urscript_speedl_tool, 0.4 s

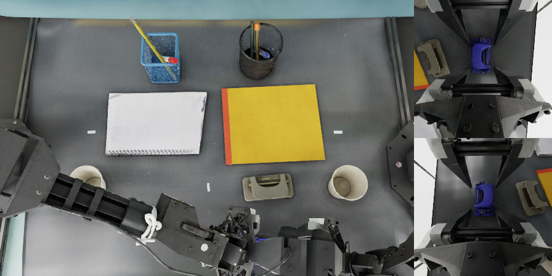R 141 766 -20, -70 71 6, 11 2 99, 64. L 67 754 -11, 36 93 -4, -11 0 -99, 64. Camera 785, -2 96 28, 100 2 0

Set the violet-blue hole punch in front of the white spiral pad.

speedl(in_tool([0.000, 0.001, -0.001, 0.00, 0.00, 0.00]), a=5) # right
rq_move(0) # right
speedl(in_tool([-0.001, 0.002, 0.002, 0.00, 0.00, 0.00]), a=5) # left
rq_move(0) # left
